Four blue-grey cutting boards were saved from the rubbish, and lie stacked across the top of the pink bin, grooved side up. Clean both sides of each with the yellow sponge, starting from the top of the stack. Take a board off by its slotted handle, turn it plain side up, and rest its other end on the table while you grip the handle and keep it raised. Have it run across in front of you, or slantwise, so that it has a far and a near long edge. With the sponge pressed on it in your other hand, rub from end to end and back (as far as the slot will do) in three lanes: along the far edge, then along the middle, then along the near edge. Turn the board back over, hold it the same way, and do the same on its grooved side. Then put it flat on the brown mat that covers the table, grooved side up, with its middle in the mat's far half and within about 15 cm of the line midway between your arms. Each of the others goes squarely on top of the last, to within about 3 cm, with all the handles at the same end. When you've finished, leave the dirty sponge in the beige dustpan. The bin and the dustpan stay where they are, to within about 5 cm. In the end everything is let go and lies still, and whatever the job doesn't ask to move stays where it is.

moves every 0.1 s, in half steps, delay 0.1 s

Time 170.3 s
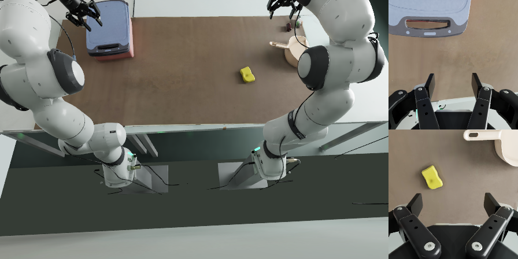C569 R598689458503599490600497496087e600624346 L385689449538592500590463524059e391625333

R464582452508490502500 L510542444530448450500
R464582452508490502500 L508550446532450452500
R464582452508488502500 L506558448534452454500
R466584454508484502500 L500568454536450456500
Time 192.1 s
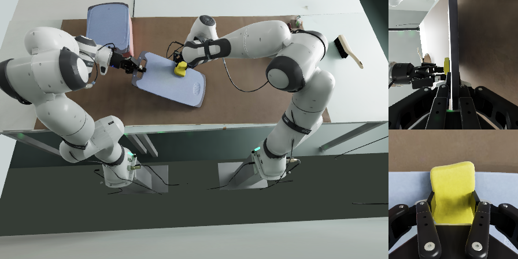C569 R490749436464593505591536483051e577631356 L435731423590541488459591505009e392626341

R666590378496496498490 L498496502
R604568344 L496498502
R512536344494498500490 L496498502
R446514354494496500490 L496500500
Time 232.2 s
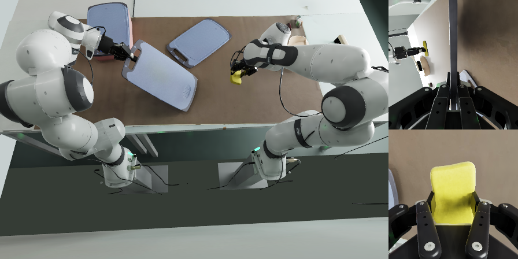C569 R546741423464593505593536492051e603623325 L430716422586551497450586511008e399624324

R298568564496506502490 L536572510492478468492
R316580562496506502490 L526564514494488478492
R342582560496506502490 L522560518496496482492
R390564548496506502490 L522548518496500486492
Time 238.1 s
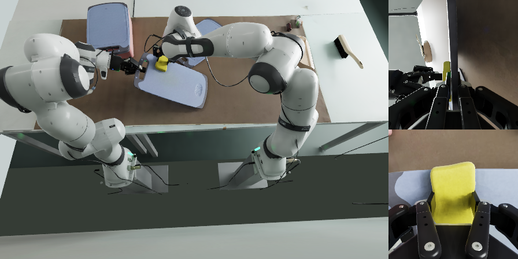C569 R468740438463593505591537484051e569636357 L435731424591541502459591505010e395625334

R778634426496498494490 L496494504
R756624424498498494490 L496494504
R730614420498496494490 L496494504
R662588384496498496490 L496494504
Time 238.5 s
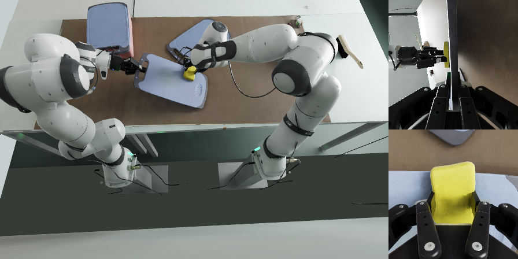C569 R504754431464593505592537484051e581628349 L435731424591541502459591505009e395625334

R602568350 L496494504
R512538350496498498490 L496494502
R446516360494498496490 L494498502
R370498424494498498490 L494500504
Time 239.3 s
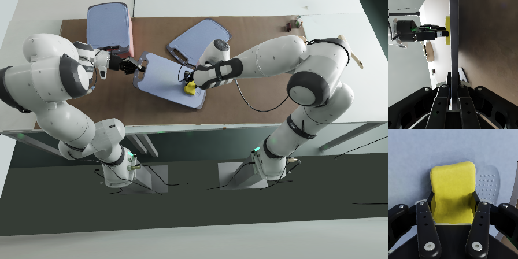C569 R480746415463593506591537484051e579628345 L433729424592539502460592505008e395625334

R226460572498502498490 L504504502
R260470562 L506504500
R290478552500502494490 L508504500
R370500532498502494490 L508504500
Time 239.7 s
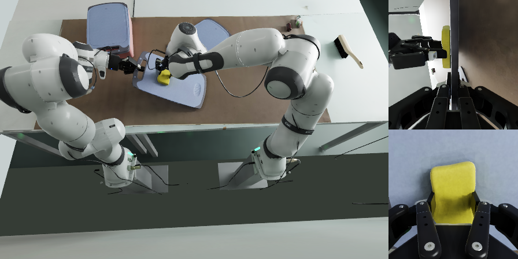C569 R453735420464593506592537484051e569633352 L433729424592539503460592505008e395625334

R436518514496500494490 L508504500
R532546490496500494490 L508504500
R600562472496500494490 L510504498
R668586456496500494490 L510504498
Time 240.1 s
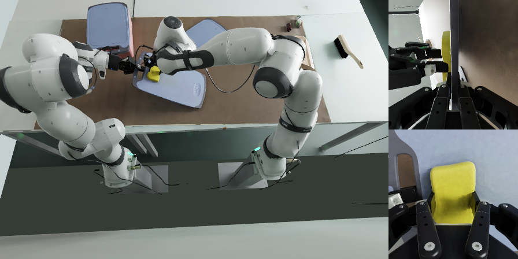C569 R448733421464593506592537484051e566635354 L433729424592540503460592505008e395625334

R724606440496498492490 L510504498
R760622436496498492490 L508502498
R776628434498500492490 L506502498
R766626434498498492490 L504502500
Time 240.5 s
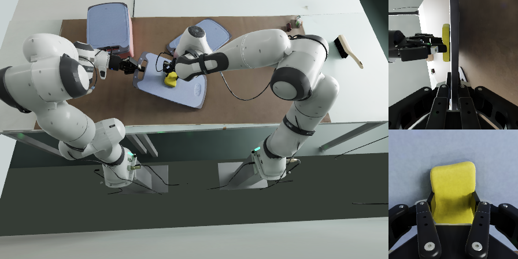C569 R482746416463593505591537484051e579628346 L434730424592540502460591505008e395625334

R746618436498498492490
R684596400498498494490
R630574366496498496490
R538544352496498496490
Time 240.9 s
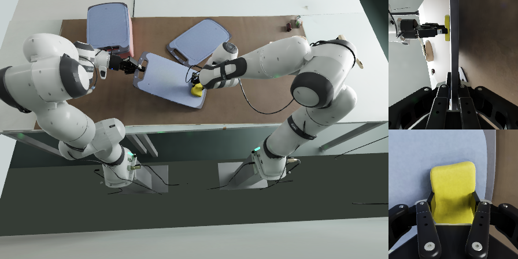C569 R507757407463593505591537483051e588624338 L434730424592540502460591505008e395625334

R468520350494496496490
R384502410494498498490
R324490470494500498490
R272472524
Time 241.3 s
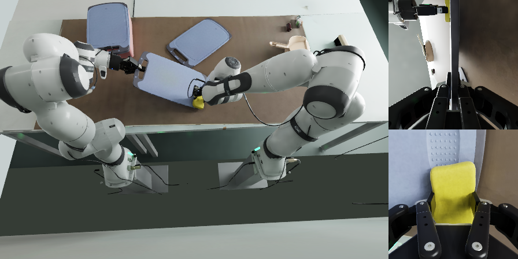C569 R500755392464593505592537484051e589623334 L434729424592540502460591505008e395625334

R232462554494502500490
R214456568494502500490
R208454572496502500490
R234460562
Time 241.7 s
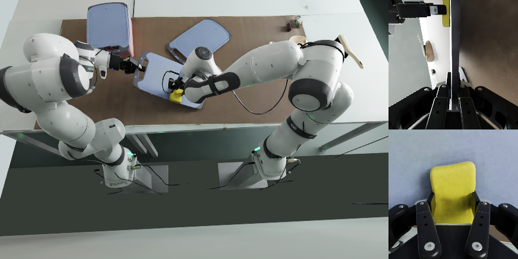C569 R465741398464593506592537485051e578627342 L434729424592540502460591506008e395625334

R260468556498502498490
R338490538498502496490
R404508522498502494490
R506538498496502494490
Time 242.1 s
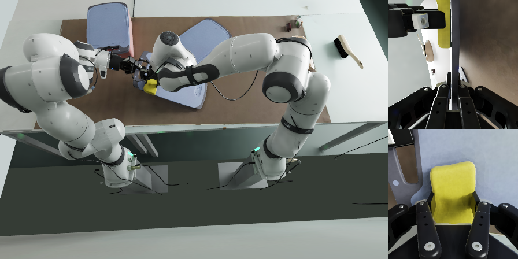C569 R441732403464593505592536484051e567633349 L434730424592540502460591506009e395625334

R584552480496500494490
R656576464498500494490
R718598450498500492490
R764616442498500492490
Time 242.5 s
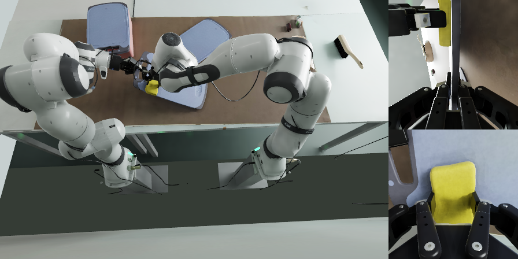C569 R451736401463593505592537484051e571631346 L434730424592540502460591506009e395625335

R788626438498500492490 L498496498
R784628438498498492490 L498496498
R766624440500498492490 L498496498
R714604450500500494490 L498496498
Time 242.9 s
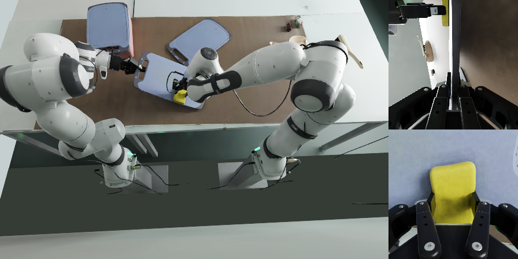C569 R489751394463593504591537484051e586624336 L434730424592540502460591506009e395625335

R666586460 L498496498
R586566480500500496490 L498496498
R524552498500498498490 L498496498
R494538504 L498496498
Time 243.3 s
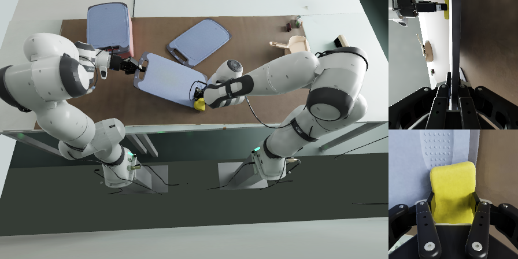C569 R507759391463593505591537483051e593623331 L434730424592540502460592504009e395625335

R488532506
R488530506
R488530506
R488530506
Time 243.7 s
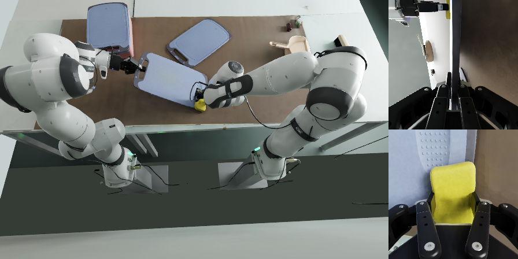C569 R507759391463593506591537484051e593623331 L434730424592540502460592505009e395625334

R488530506
R488530506
R490530506
R490530506
R490530506
R490530506
R490530506
R490530506
R490530506
R498514508
R508500508
R540464520 L498486502
R572430530 L498472502
R612416550498500500490 L498438500502506504492
R638408560500498502490 L498410500502510506492
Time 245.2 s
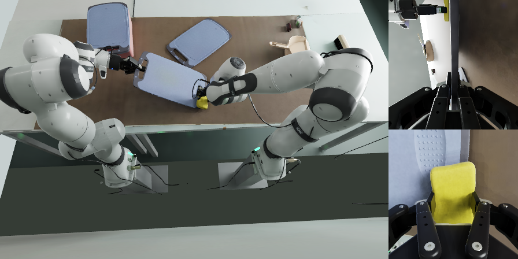C569 R513754395464593504592536484051e598623327 L434728424591540503460591505008e396625332

R652424568 L500378498502524512492
R656442572502494500490 L500358496504536518492
R652460576502494498490 L502348498508552524492
R648472580502494496490 L504342500512562528492
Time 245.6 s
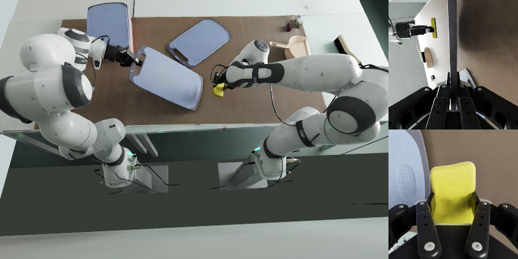C569 R536743407462592505591538485051e609623317 L432712423586551492451586514008e399624325

R628482574500494496490 L508344504516572532492
R610484568 L510348510520578534492
R578486554 L510352516526584536492
R556490542 L506356524532588534492
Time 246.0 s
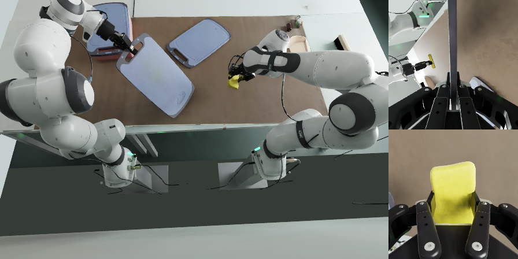C569 R554741416461592505591539486051e612624315 L432690420565570472443570543008e400624324

R532496528498496494490 L504368536540594530492
R520502520498496494490 L500378544546600526492
R514504516498496494490 L500394552554604522492
R514506514498496494490 L500406556558608518492
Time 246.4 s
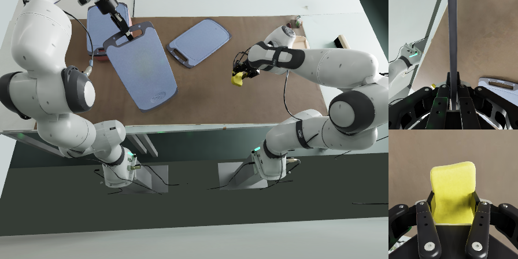C569 R556740418461592506591540487051e612624315 L431671422534589470461543582008e401624326

R514506514498496494490 L502426554564614508492
R514506514498498494490 L504442552568618502492
R512504514498498494490 L506468546572622488492
R508504512 L506488534574626480492
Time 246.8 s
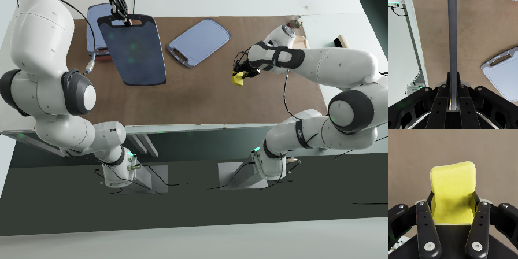C569 R557740419463593505592538487051e611624316 L432661430519598492522504597008e401624322

R502502506 L502516516570626470492
L506534502562622462492
L510534498544590466492
R498498496 L514552496540588458492
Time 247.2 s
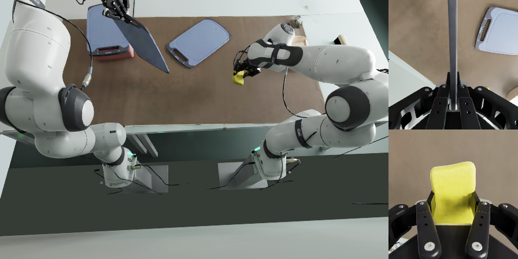C569 R558741420463593504592537487051e610623318 L430664431531595504565476572008e401625313

R498498496 L522564496538594450492
R498498498 L526588496538596438492
R500498498 L526604494534592432492
L526624494526580430492
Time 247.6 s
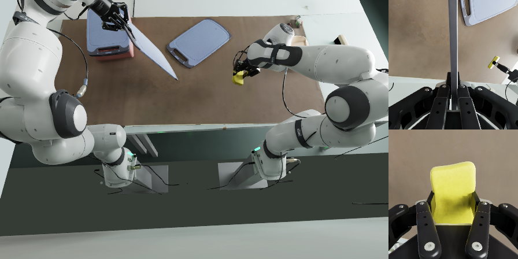C569 R557741420464593504592537488051e610623318 L430676427556583498579447531008e396625310

L528636498520570430492
R482500504 L530642502512556430492
R464502508 L530646502506550432492
R414512526 L528636502502540438492
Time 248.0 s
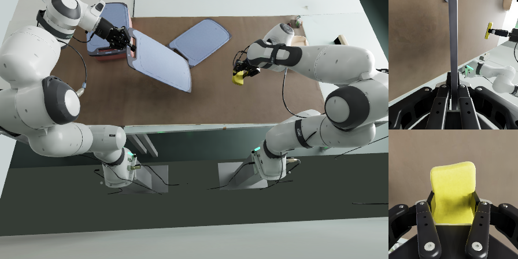C569 R557741420464593504593536489051e609623319 L431699423577562483563423503008e392624320

R368522544 L526624506500532446492
R324548562 L524604510500522458492
R300574574 L524590512500516466492
R316588572496506500490 L522568514500510476492
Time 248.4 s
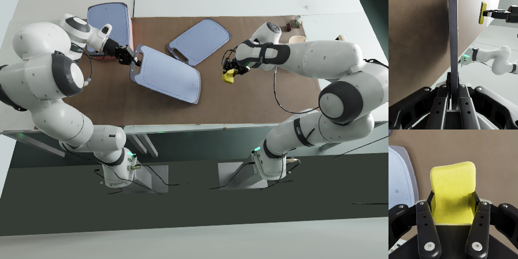C569 R533743425463593505592537491051e600623331 L432721422585545473546411497008e391626339

R342592570496506500490 L518558512500508484492
R386574558496506502490 L516546512500506490492
R420552546498506502490 L516540514500506492492
R452526532500508504490 L516528514502504494492
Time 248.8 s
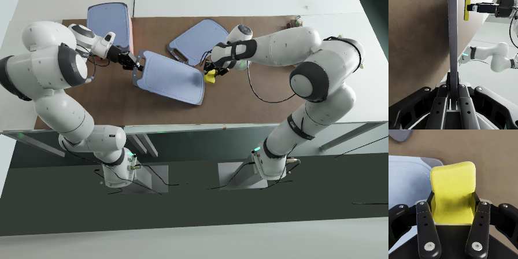C569 R518754431465594502593535490051e589625345 L432726421586542471542410497008e390627345

R470506520502508504490 L514522514502504494492
R480498512502508504490 L514518514
R484496508502508504490 L514518514
R484498506502506504490 L514518514
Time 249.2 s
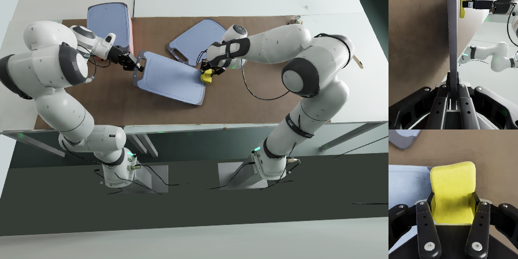C569 R516755433464593503593536490051e585627349 L432727421587541471542409496008e391628347

R486498504502506504490 L514516514
R488500504502506502490 L512516514
R492500504 L510512512
R498502502 L504506508
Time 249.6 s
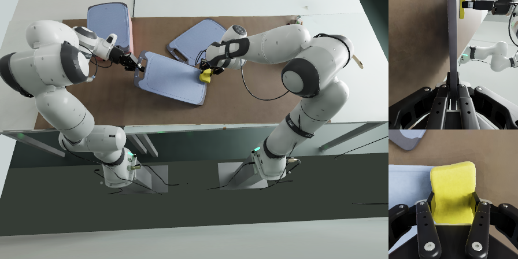C569 R514755434463593504592537488051e585627349 L434729423587539471540408495008e391629349

R502504502 L500502504
R504504502
R504504502 L496498498
R502504502 L496498498
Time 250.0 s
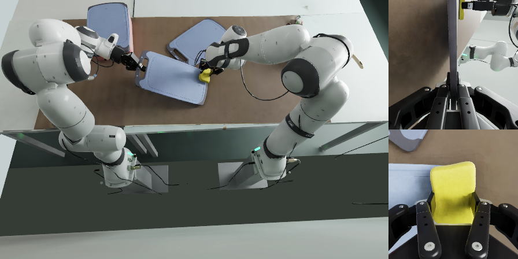C569 R514755434463593504592537487051e585627349 L434729423587539470539408495008e391629351

L496498498
L496498498
L496498498
L496498498
L496498498
L496498498
L496498498
L498498498
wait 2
R488526514502498502490
R474552528
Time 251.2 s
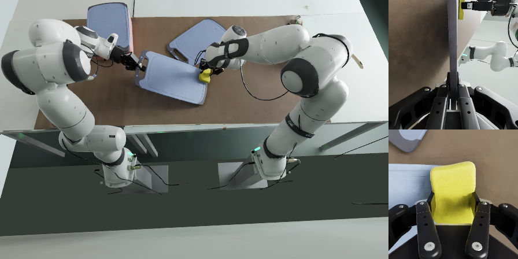C569 R514756435463593505592537487051e584628351 L434729424587539470539408495008e391629351

R478550522
R484540510498496498490
R454516504496496496490 L500502496
R422506498494498496490 L502504494
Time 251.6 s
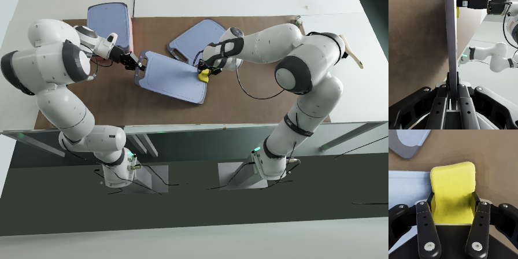C569 R512759437463593505592538488051e581629354 L433728424587539471540408496008e391629350

R360486506494498496490 L504506494
R308470512494498496490 L506506494
R260454522494498496490 L508506494
R234446530496498496490 L508506494
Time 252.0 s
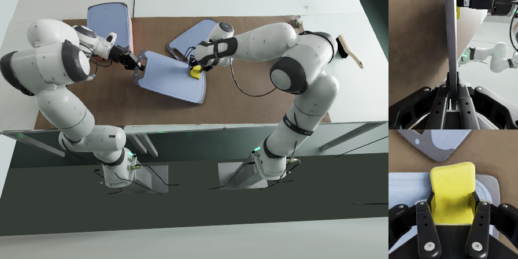C569 R492751440463593506592537488051e575632356 L433728424587540471540409496008e391629350

R230446534 L510506494
R232448536498500496490 L512504494
R274460530 L512504496
R314468526498502494490 L512504496
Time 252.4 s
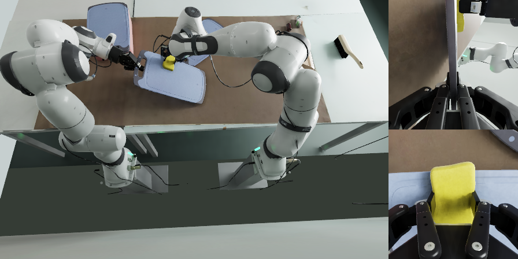C569 R453735444463593505592537488051e562641361 L432729423587540472540409497008e391629350

R404494508496500494490 L514502498
R478512490496498494490 L516498498
R572540470494498494490 L516498498
R638558454494500494490 L518496500
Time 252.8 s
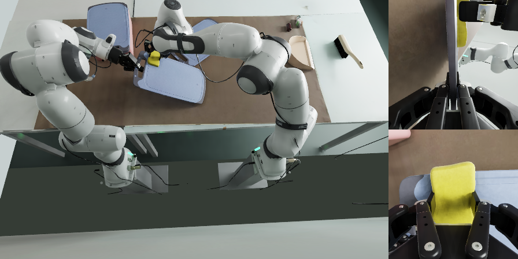C569 R445733445463593505592537488051e558645363 L432730423587540472541409497009e391629350

R706586440494500494490 L516496500
R758608428494498492490 L512494502
R788624424494498492490 L504494504
R796630424496498492490 L500494504
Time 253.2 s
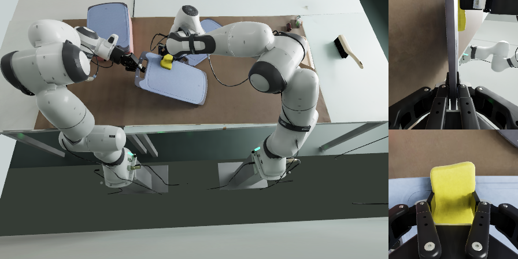C569 R471742443462592505592538487051e567637359 L434730422587540470541409496009e391629350

R774622416496496492490 L498494506
R748610410496494494490 L498494506
R680586368494496494490 L498496504
R620564332494496496490 L496498502
